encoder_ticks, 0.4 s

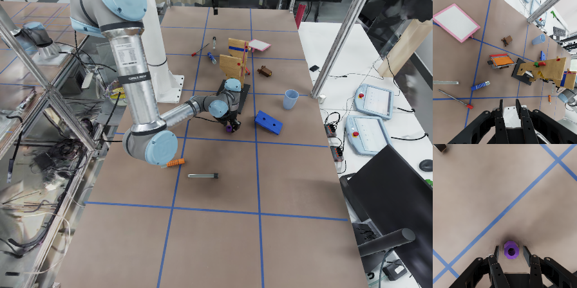R joints 38 -74 96 -75 115 193, 444 -327 18, 0 0 -100, -71 70 0, 60. L joints -52 -83 -138 -115 -132 -80, 328 324 346, 9 -44 -89, 17 -88 45, 33. Camera 414 -1141 1008, -3 58 -82, 100 6 0
2481,1203,3141,1200,3360,4246,60,1458,1107,478,736,542,1133,33

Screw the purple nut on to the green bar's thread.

2479,1205,3135,1205,3358,4247,60,1458,1106,478,736,542,1133,32
